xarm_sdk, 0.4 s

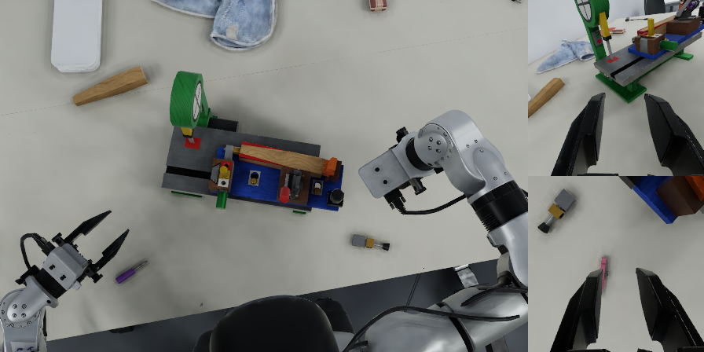R 254 -230 100, 1 26 -97, 95 30 9, 28. L 264 201 109, 56 -82 -14, -82 -52 -23, 34. Camera 81 8 926, 25 -5 -97, -21 -98 0
right.set_servo_cartesian([253.9, -229.7, 100.3, 174.8, -14.1, 108.8])
right.set_gripper_position(286)
left.set_servo_cartesian([264.5, 201.2, 109.2, -120.2, -74.4, -116.2])
left.set_gripper_position(353)

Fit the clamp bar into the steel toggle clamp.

right.set_servo_cartesian([250.8, -280.7, 46.6, 180.4, 0.3, 98.6])
right.set_gripper_position(251)
left.set_servo_cartesian([264.7, 201.2, 109.2, -120.5, -74.4, -116.0])
left.set_gripper_position(361)
